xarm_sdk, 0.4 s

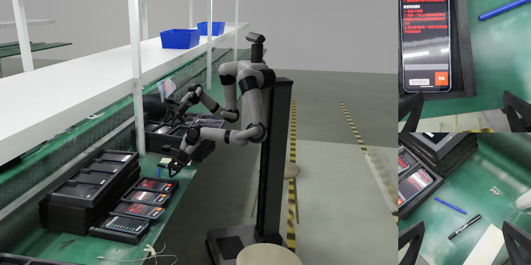R 475 -76 265, 68 19 -71, 26 -97 -1, 89. L 478 155 90, 36 -22 -91, -53 -85 -1, 89. Base. Camera 671 1757 883, -18 -92 -34, -98 19 0
right.set_servo_cartesian([475.4, -76.3, 265.2, -179.3, -45.1, 14.6])
right.set_gripper_position(844)
left.set_servo_cartesian([478.1, 155.3, 89.8, -179.5, -25.1, -32.4])
left.set_gripper_position(842)
base.move(0.0, 0.0, 0.0)

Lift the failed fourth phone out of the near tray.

right.set_servo_cartesian([475.4, -76.2, 265.2, -179.2, -45.2, 14.6])
left.set_servo_cartesian([478.1, 155.5, 89.7, -179.5, -25.1, -32.4])
left.set_gripper_position(841)
base.move(20.3, 2.1, 0.2)
